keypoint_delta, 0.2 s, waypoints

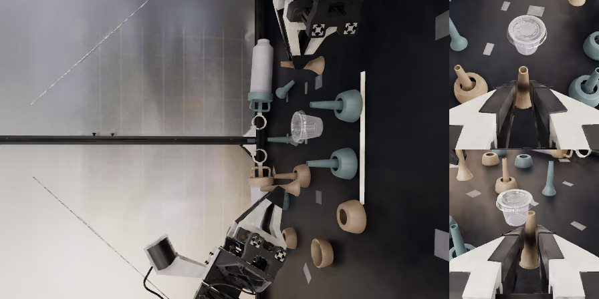R -367 141 108, -70 11 -71, -71 0 70, 8. L -404 125 -69, -23 51 83, 97 2 25, 9. Camera 198, -99 14 -2, 14 99 0

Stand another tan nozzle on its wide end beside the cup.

R500500500494500506506500494 L500514499491502495509503499
